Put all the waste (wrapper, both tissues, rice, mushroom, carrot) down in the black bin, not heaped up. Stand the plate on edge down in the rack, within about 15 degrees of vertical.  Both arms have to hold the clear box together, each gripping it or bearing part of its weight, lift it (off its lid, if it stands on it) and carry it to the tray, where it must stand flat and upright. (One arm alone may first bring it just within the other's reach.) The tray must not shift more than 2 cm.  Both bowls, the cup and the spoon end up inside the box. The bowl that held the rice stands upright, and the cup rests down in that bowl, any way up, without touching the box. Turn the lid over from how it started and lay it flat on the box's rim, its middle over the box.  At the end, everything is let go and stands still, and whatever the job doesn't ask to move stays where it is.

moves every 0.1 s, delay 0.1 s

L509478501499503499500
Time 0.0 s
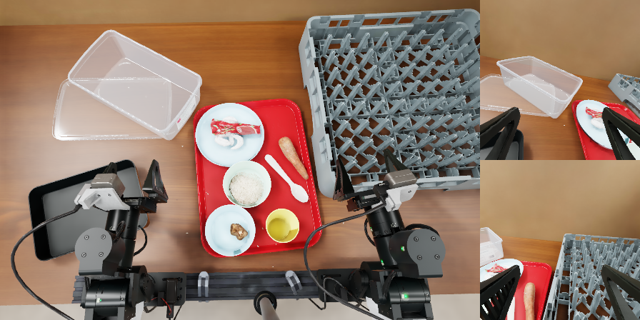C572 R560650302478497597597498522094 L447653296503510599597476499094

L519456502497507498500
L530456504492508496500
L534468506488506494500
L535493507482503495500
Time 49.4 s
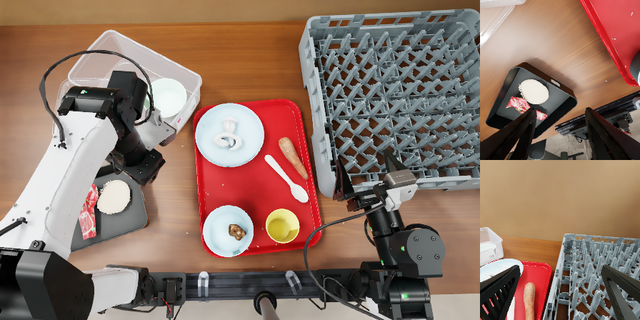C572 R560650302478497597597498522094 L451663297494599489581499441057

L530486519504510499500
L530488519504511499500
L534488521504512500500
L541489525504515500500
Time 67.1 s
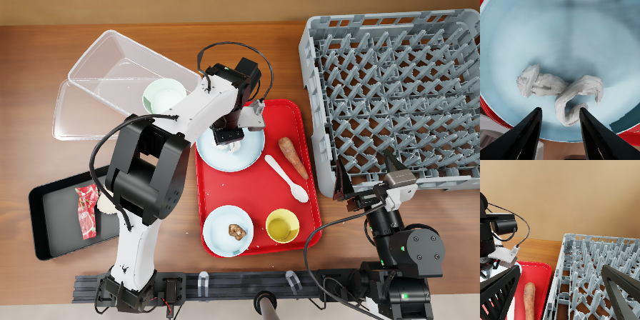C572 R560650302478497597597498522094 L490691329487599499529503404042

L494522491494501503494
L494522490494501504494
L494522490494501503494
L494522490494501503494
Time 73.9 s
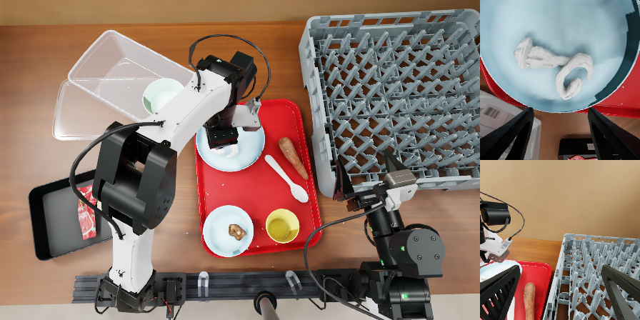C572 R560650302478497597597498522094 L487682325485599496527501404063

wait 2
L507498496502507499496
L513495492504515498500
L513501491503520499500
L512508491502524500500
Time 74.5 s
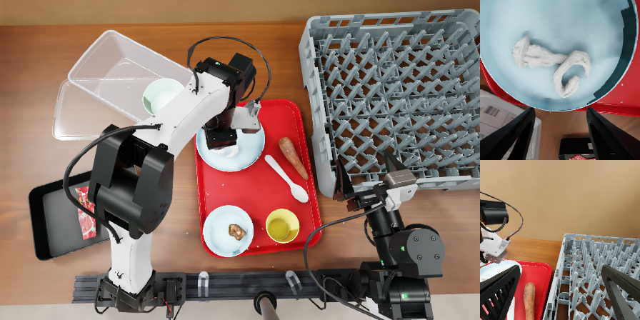C572 R560650302478497597597498522094 L487681324486599500521503402060

L507522492499519501500
L503529492496514503500
L503529494496510503500
L504530494496508502500
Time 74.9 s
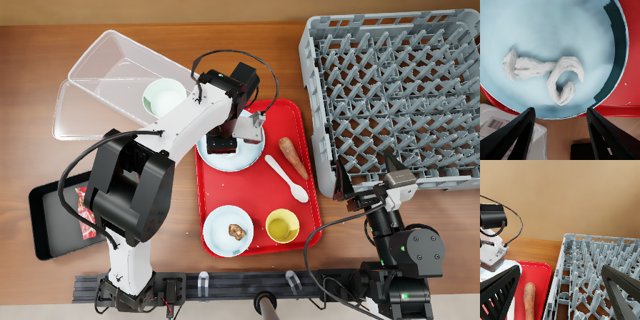C572 R560650302478497597597498522094 L488685323486599503508504400060

L503532492495506503500
L500531493494505503500
L499528495495503503500
L498525496496502502500
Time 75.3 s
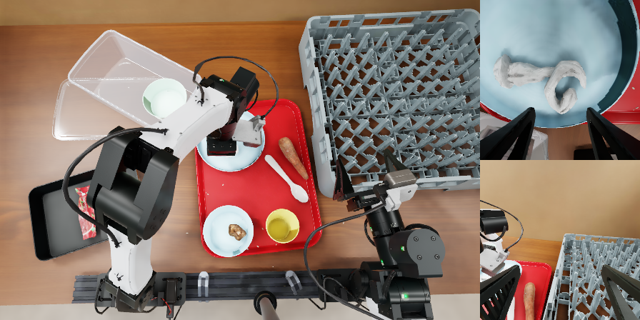C572 R560650302478497597597498522094 L488689323486599503506503400060

L497524497496502502500
L495525497495501502500
L493525498495501502500
L494523497495501502500
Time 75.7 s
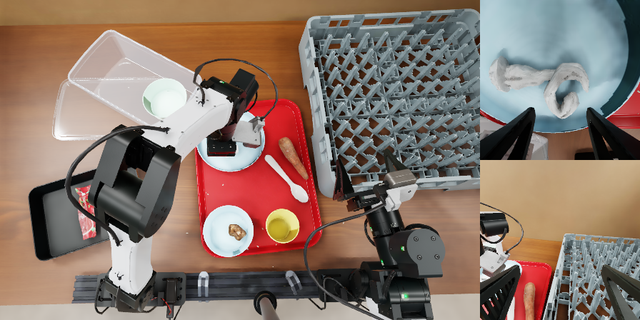C572 R560650302478497597597498522094 L487691323486599502507503400060

L497521496496502502500
L499520495496502502500
L499519495496502502500
L499518495496502502500
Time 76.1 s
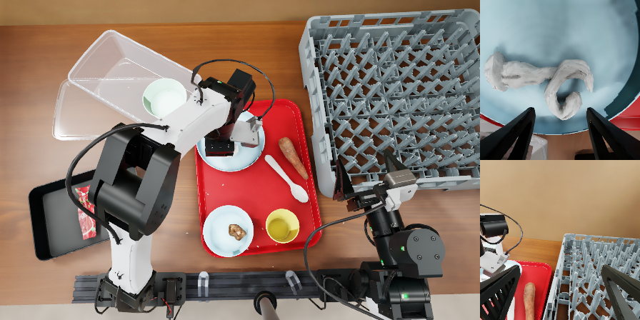C572 R560650302478497597597498522094 L487691323486599502507503400060

L499518495496502502500
L499518496496502502500
L500518496496502502500
L500518496496502502500
L500518496496502502500
L499518496496502502500
L499518496496502502500
L500515497497502501500
L500511498498502501500
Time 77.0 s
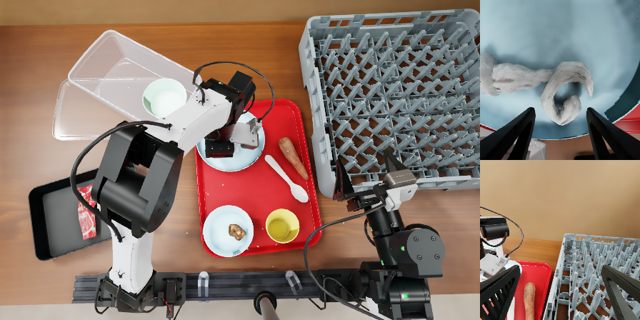C572 R560650302478497597597498522094 L487693323485599501507502400060

L500510497498502501500
L500511497498502501500
L500511497498502501500
L500510497498502501500
L500510497497502501500
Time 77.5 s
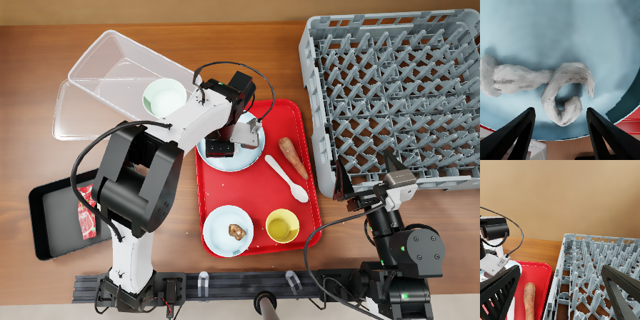C572 R560650302478497597597498522094 L487693323485599501506502400060

L500510497497502501500
L500510497498502501500
L500510497498502501500
L500510497497502501500
L500510497497502501500
L500510497498501501500
L502512496498502501500
L503514496498502501500
L505515495497502501500
L506517494497503501500
L505518493496503501500
L504518492496502501500
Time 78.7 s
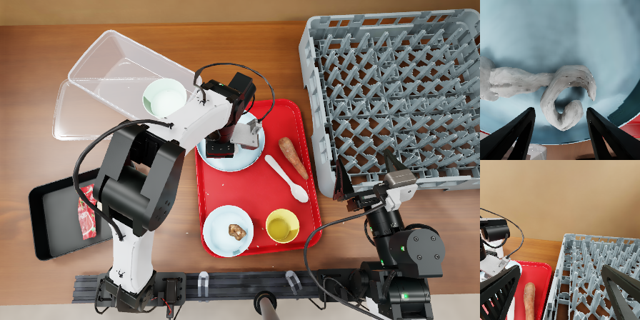C572 R560650302478497597597498522094 L487695323485599501506502400060

L503517491496502501500
L503515492496502501495
L504513493497502501495
L504512494497502501494
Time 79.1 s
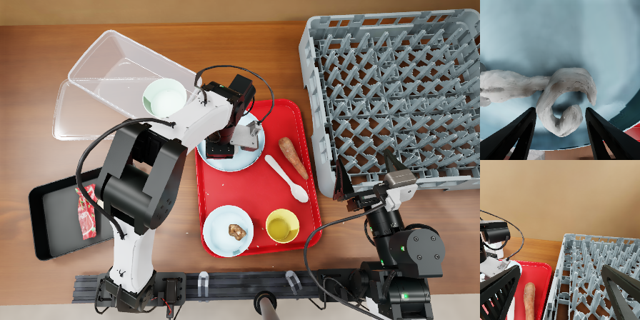C572 R560650302478497597597498522094 L486696323484599499506501400055

L504511494497502501494
L504511494497502501494
L504511494497502501494
L504511494497502501494
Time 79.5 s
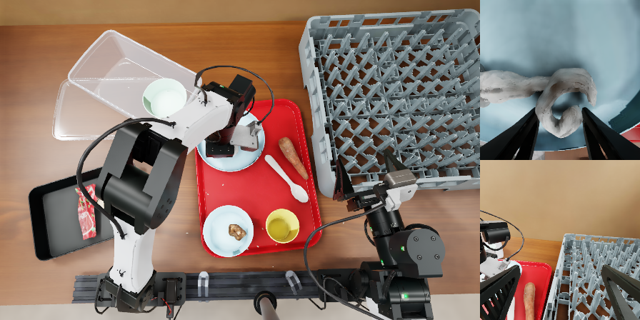C572 R560650302478497597597498522094 L486696323484599499506500400047

L504511494497502501494
L504510495498502501494
L503510496498502500494
L503510496498501500494
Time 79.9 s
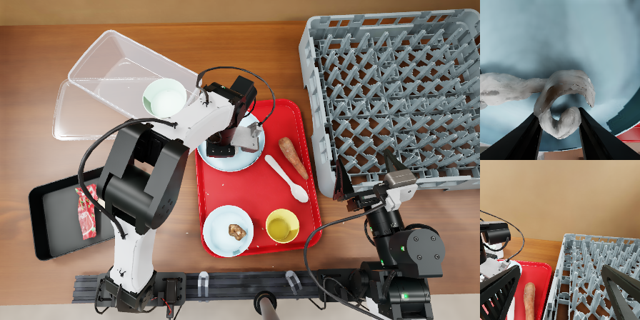C572 R560650302478497597597498522094 L487697322483599499505500400038

L502510496498501500494
L502510497498501500494
L502510497498501500494
L502510497498501500494
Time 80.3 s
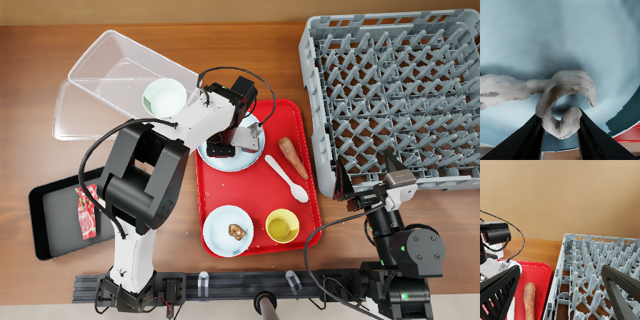C572 R560650302478497597597498522094 L487697322483599499505500400034

L502510497498501500494
L502510497498501500495
L501510497498501500507
L499507500499500500500
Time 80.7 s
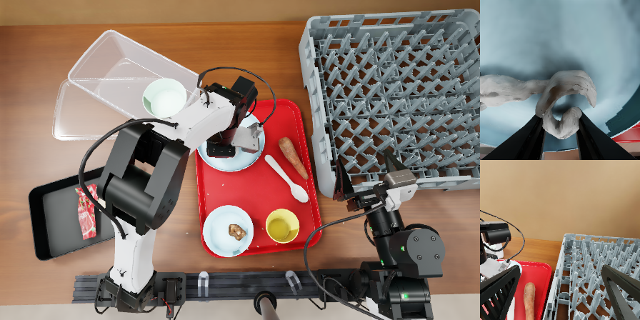C572 R560650302478497597597498522094 L487697322483599499505500400033

L497504503500499500500
L497504503
L499504502
L499504502
L499504502
L499504502
L499504502
L499504502
L499504502
L501480507504495497500
L503455512507491495500
L497440508508483495500
L493429507510476494500
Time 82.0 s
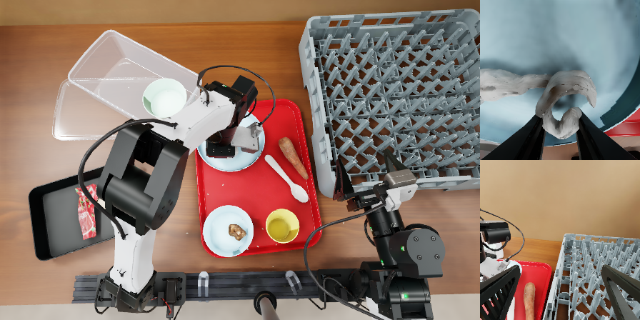C572 R560650302478497597597498522094 L486691321482598497510499401033

L484441497508473494500
L477459488505472496500
L480476485502478497500
L477481479500477497500
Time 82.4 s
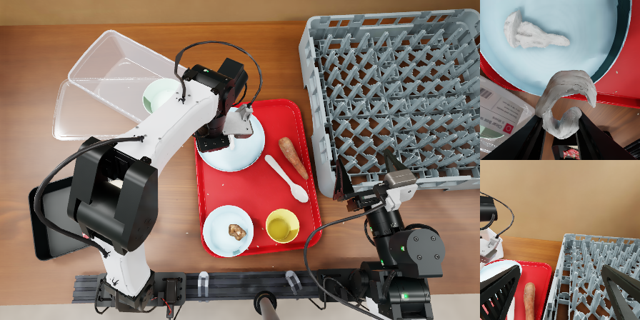C572 R560650302478497597597498522094 L479677318484599498534503406033

L474480477501475496500
L480480483502480496500
L479480483503479496500
L477484478502477496500
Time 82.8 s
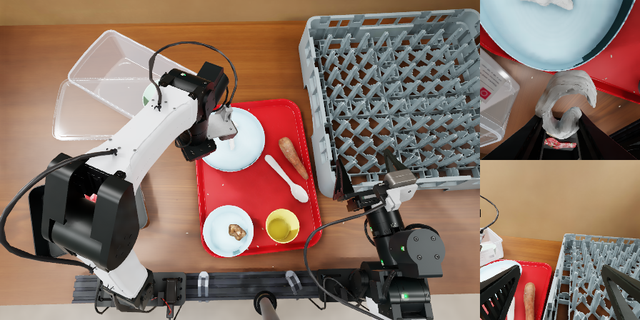C572 R560650302478497597597498522094 L472674311485599495551503414033

L480487481501481497500
L479487481502479497500
L477489477502477497500
L480490481502481497500
